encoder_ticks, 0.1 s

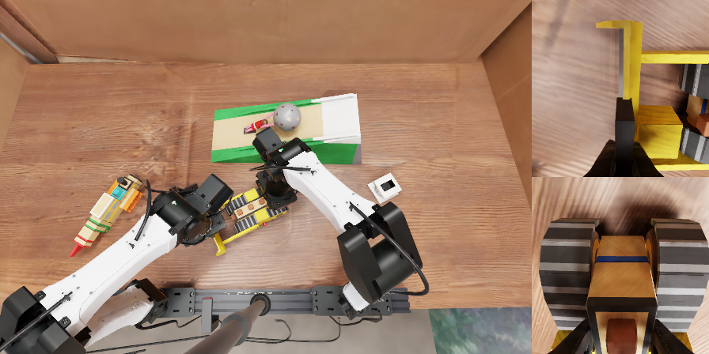R joints 32 103 73 -60 -16 95, 258 -40 76, -12 23 -97, -90 -44 0, 31. L joints -40 77 52 -60 -3 -66, 181 112 95, 10 -2 -100, 45 -89 6, 8. Camera 53 -33 850, 33 0 -95, -1 -100 0
2411,3223,2876,1362,1865,3133,31,1591,2924,2635,1368,2011,1292,8

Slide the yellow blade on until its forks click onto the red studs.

2411,3223,2876,1362,1865,3133,0,1578,2940,2647,1373,2001,1272,0
